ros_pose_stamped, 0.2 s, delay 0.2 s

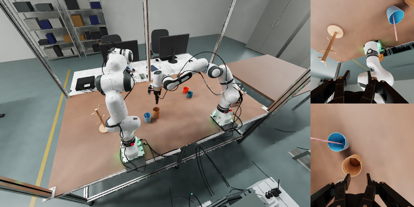R 281 146 213, -1 3 -100, 94 -34 -2, 45. L 326 451 426, -61 34 -71, -49 -87 1, 48. Camera -558 478 1093, 66 -25 -71, -35 -94 0
right_pose: {position: {x: 0.2812, y: 0.1458, z: 0.2128}, orientation: {x: -0.820, y: -0.573, z: -0.007, w: 0.014}}
right_gripper: {position: 0.0453}
left_pose: {position: {x: 0.3264, y: 0.4514, z: 0.4256}, orientation: {x: -0.894, y: 0.238, z: 0.368, w: 0.091}}
left_gripper: {position: 0.0478}

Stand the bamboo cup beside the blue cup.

right_pose: {position: {x: 0.2810, y: 0.1478, z: 0.2105}, orientation: {x: -0.820, y: -0.572, z: -0.007, w: 0.014}}
right_gripper: {position: 0.0446}
left_pose: {position: {x: 0.3266, y: 0.4512, z: 0.4257}, orientation: {x: -0.894, y: 0.238, z: 0.368, w: 0.091}}
left_gripper: {position: 0.0479}
